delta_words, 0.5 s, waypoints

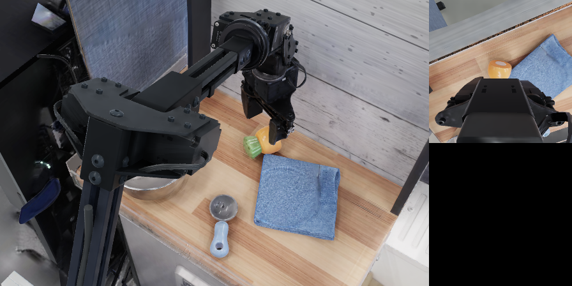R 68 558 453, 4 100 -2, 53 -3 -84, 46. Camera 625, 0 80 60, 100 0 0

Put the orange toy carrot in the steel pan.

R right 7 down 5 away 4 tipaway 1 cw 9 tipleft 2 open 6
